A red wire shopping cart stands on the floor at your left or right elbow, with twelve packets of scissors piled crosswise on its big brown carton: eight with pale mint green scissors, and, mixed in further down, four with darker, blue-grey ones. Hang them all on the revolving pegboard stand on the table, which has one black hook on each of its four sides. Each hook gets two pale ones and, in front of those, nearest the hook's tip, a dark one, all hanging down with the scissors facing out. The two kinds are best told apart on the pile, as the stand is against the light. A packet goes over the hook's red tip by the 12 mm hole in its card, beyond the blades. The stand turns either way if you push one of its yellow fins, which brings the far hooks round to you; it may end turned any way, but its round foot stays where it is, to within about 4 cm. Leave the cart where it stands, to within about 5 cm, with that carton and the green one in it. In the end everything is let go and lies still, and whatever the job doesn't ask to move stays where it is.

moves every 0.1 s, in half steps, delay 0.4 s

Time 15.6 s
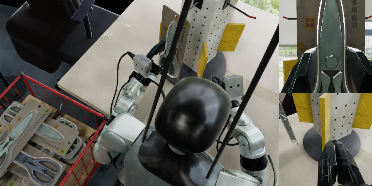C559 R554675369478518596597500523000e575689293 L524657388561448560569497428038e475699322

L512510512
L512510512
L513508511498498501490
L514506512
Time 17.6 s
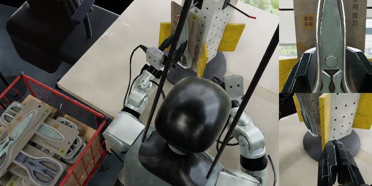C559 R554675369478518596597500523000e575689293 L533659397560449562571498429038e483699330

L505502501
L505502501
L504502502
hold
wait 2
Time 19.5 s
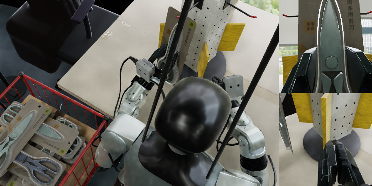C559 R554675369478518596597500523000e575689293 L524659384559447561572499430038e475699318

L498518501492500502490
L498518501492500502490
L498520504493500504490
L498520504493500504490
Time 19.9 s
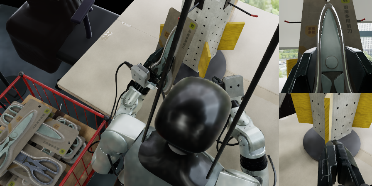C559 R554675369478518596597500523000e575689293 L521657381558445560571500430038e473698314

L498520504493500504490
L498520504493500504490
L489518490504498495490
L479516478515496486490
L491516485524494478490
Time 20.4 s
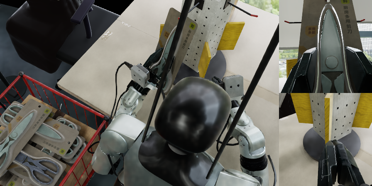C559 R554675369478518596597500523000e575689293 L521657381558445560571499430038e474699313

L504518500526494477490
L514522512522494482490
L512518512518494487490
L506514506510496494490
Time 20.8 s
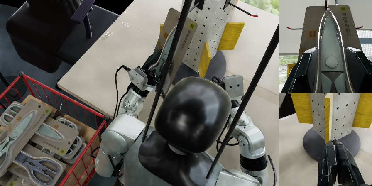C559 R554675369478518596597500523000e575689293 L519656378551433554572499431038e478700313

L501512502
L499510498
L498510497
L498510497
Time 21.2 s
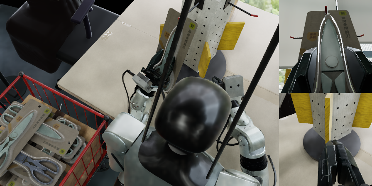C559 R554675369478518596597500523000e575689293 L522658380542422547574499433037e486701317

L498510497
L498510497
L499510498
L489508486506500494490
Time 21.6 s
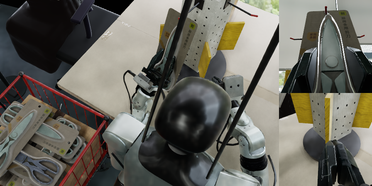C559 R554675369478518596597500523000e575689293 L522657380542422546574500433037e487701318

L477506474515500486490
L482504478524498481490
L495504496522498479482
L505504509519498481500
L500500500500500500500
L500500500500500500500
L502496496
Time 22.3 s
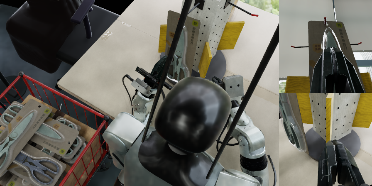C559 R554675369478518596597500523000e575689293 L520656377533412534575502434000e489701320

L505500501
L501508502
L501506502
L501506502
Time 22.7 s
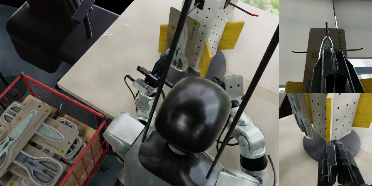C559 R554675369478518596597500523000e575689293 L520655377530410532575502434000e491701322

L501506502
L501504502
hold
hold
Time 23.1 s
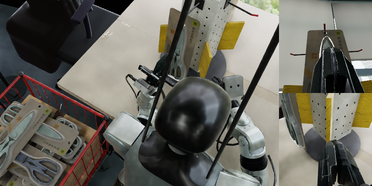C559 R554675369478518596597500523000e575689293 L520655377531410532575502434000e492701323

hold
hold
hold
hold
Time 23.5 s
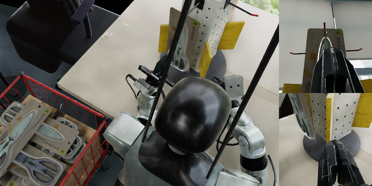C559 R554675369478518596597500523000e575689293 L520656377531411532575502434000e492701323

hold
hold
hold
hold
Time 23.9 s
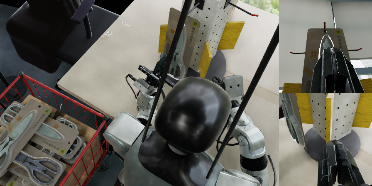C559 R554675369478518596597500523000e575689293 L520656377531411532575502434000e492701323

hold
hold
hold
hold
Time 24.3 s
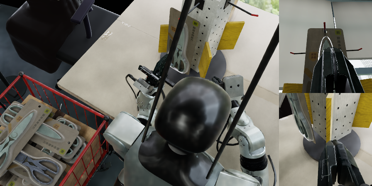C559 R554675369478518596597500523000e575689293 L520656377531411532575502434000e492701323

hold
hold
hold
hold
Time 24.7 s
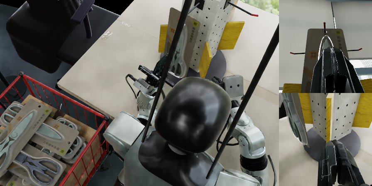C559 R554675369478518596597500523000e575689293 L520656377531411532575502434000e492701323

L501480506495500503500
L503458512488500507500
L509438518482500516500
L514432522478500521500
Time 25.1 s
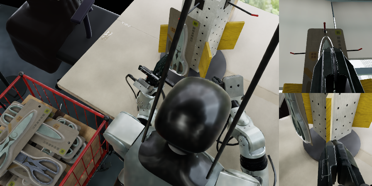C559 R554675369478518596597500523000e575689293 L520656377531411532575502434000e491701323

L520440530474498523500
L525454534470498523500
L525474534472496519500
L523488530477498516500
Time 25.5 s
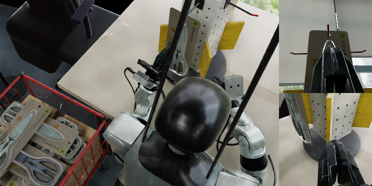C559 R554675369478518596597500523000e575689293 L521647380537416540574500433000e489701323

L519498528486498508500
L517500525493498504500
L515500524
L517504525
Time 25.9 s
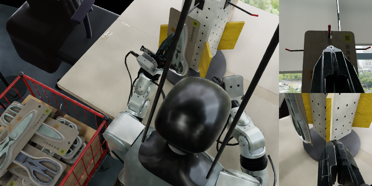C559 R554675369478518596597500523000e575689293 L526642386547429553574498433000e486700327

L516504523
L516504523
L516504523
L518502522
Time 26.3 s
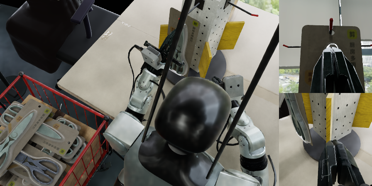C559 R554675369478518596597500523000e575689293 L528641389547431555575498433000e487699330

L517502520
L516502518
L510502513
L507500507
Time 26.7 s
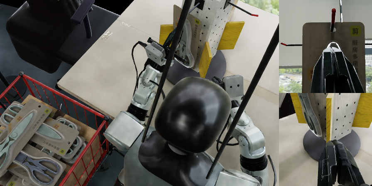C559 R554675369478518596597500523000e575689293 L531642393547431555575498434000e490699332

L504500502
hold
hold
hold
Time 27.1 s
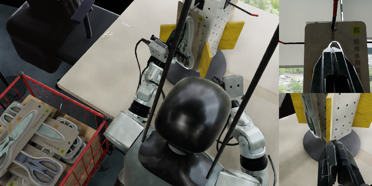C559 R554675369478518596597500523000e575689293 L532642395547431556575498434000e491698334

hold
hold
hold
hold
L477498474502500499540
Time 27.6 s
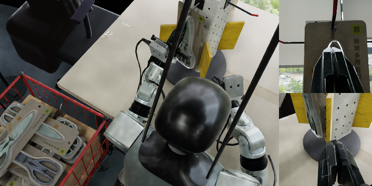C559 R554675369478518596597500523000e575689293 L533642395547431556575498434000e491699333

L454498448502500499540
L428512432500502507540
L415522430497502514529
L405558460486502527516
L402584482480502536507
L393598502472502543500
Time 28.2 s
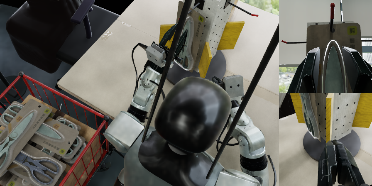C559 R554675369478518596597500523000e575689293 L525645387549434557576500435047e483699325

L384600505468498540500
L373596503463496539500
L367592497461492536500
L361584491458492535500
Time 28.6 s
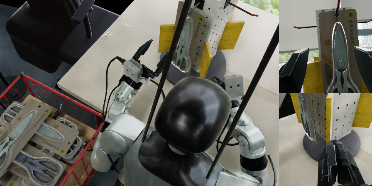C559 R554675369478518596597500523000e575689293 L509662384564456564573508432059e468695312

L356582487455490534500
L351572478454488535500
L347566472453486534500
L342556463449484536500
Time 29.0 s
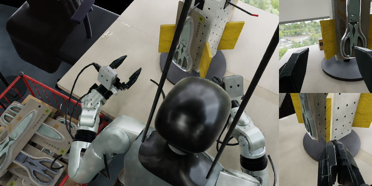C559 R554675369478518596597500523000e575689293 L488680382569489572572507431059e457685303

L338548458447484537500
L338540449445482541500
L338534442443482542500
L339528432441480545500e472418519
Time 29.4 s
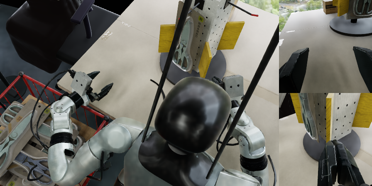C559 R554675369478518596597500523000e575689293 L467693377565521573574503433059e451676300

L339520425439480546500e477420531
L345512414438480547500
L352508407436480549500
L369500404441482545500
